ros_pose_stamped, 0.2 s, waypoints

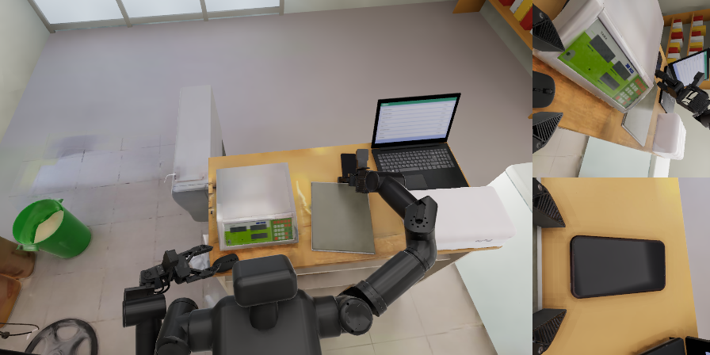R 598 -447 3, 50 -9 -86, -16 -99 1, 89. L 267 168 103, 37 -83 -42, -91 -41 0, 68. Camera -98 -18 1207, 53 -3 -85, -9 -100 -3
right_pose: {position: {x: 0.5983, y: -0.4467, z: 0.0030}, orientation: {x: 0.961, y: -0.078, z: 0.263, w: 0.025}}
right_gripper: {position: 0.0891}
left_pose: {position: {x: 0.2665, y: 0.1684, z: 0.1029}, orientation: {x: 0.708, y: -0.459, z: 0.450, w: 0.292}}
left_gripper: {position: 0.0684}

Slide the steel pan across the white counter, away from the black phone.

right_pose: {position: {x: 0.5702, y: -0.4476, z: 0.0033}, orientation: {x: 0.962, y: -0.090, z: 0.255, w: 0.027}}
right_gripper: {position: 0.0893}
left_pose: {position: {x: 0.2662, y: 0.1687, z: 0.1038}, orientation: {x: 0.709, y: -0.459, z: 0.450, w: 0.290}}
left_gripper: {position: 0.0693}
